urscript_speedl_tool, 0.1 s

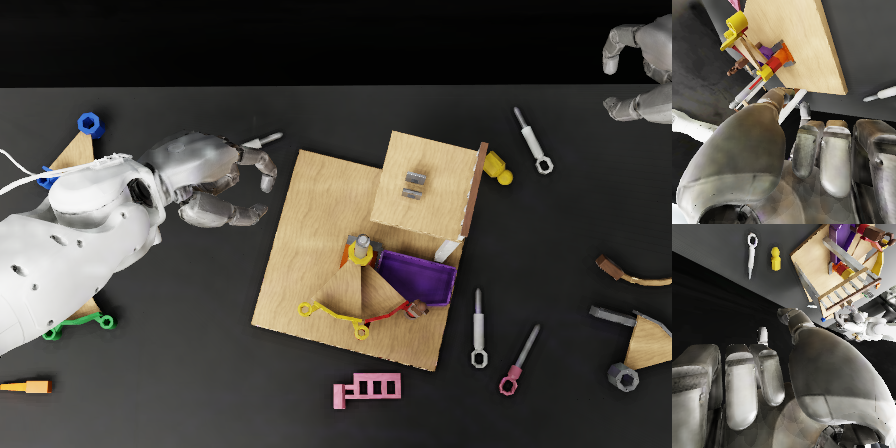R 307 780 317, -26 97 2, -8 0 -100, 30, tips -50 -75 196, -46 -112 196, -26 -77 96, -8 -80 90, 10 -86 79. L -90 908 220, 60 77 -21, 16 14 98, 17, tips -45 82 192, -43 107 191, -25 79 99, -6 81 93, 14 87 84. Camera 1030, 0 98 20, 100 0 0

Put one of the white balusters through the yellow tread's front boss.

speedl(in_tool([0.000, 0.000, 0.000, 0.00, 0.00, 0.00]), a=5) # right
rq_move(172) # right
set_thumb([0.000, 0.000, 0.000]) # right
set_index([0.000, 0.000, 0.000]) # right
set_middle([0.000, 0.000, 0.000]) # right
set_ring([0.000, 0.000, 0.000]) # right
set_little([0.000, 0.000, 0.000]) # right
speedl(in_tool([0.183, 0.232, 0.015, -0.42, 0.13, -1.00]), a=5) # left
rq_move(202) # left
set_thumb([0.000, 0.000, 0.000]) # left
set_index([0.000, 0.000, 0.000]) # left
set_middle([0.000, 0.000, 0.000]) # left
set_ring([0.000, 0.000, 0.000]) # left
set_little([0.000, 0.000, 0.000]) # left
